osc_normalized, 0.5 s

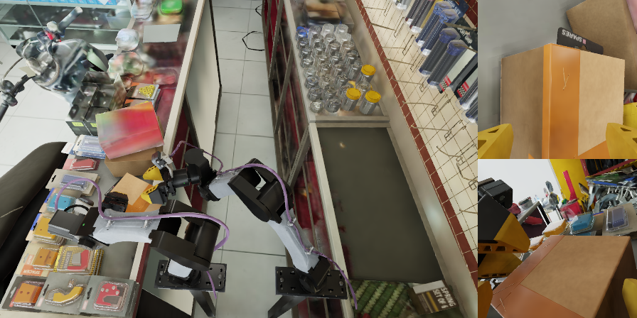R 231 339 129, -27 96 -4, 89 24 -39, 87. L 151 409 122, 70 15 -70, 71 -29 65, 61. Camera -178 43 926, 55 1 -83, 5 -100 2

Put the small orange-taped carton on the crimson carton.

[-0.011, -0.002, -0.176, -0.097, 0.054, -0.006, -0.86, 0.012, -0.006, -0.064, -0.018, -0.002, -0.030, -0.30]
